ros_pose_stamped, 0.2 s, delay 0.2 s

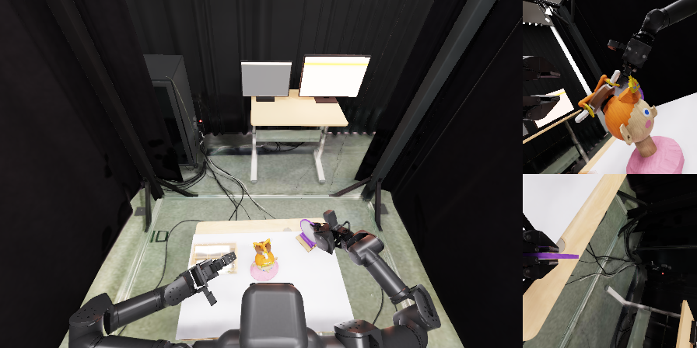R 550 -270 183, 68 46 -57, 57 -82 0, 6. L 381 133 221, 51 -86 0, 44 25 -86, 22. Camera -42 38 1211, 68 -4 -73, -3 -100 2
right_pose: {position: {x: 0.5495, y: -0.2701, z: 0.1834}, orientation: {x: -0.846, y: -0.263, z: -0.443, w: 0.135}}
right_gripper: {position: 0.0061}
left_pose: {position: {x: 0.3815, y: 0.1329, z: 0.2205}, orientation: {x: -0.001, y: 0.707, z: -0.611, w: 0.357}}
left_gripper: {position: 0.0217}

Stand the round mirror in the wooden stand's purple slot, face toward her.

right_pose: {position: {x: 0.5491, y: -0.2695, z: 0.1714}, orientation: {x: -0.847, y: -0.263, z: -0.442, w: 0.136}}
right_gripper: {position: 0.0000}
left_pose: {position: {x: 0.3815, y: 0.1329, z: 0.2206}, orientation: {x: -0.001, y: 0.707, z: -0.610, w: 0.358}}
left_gripper: {position: 0.0221}
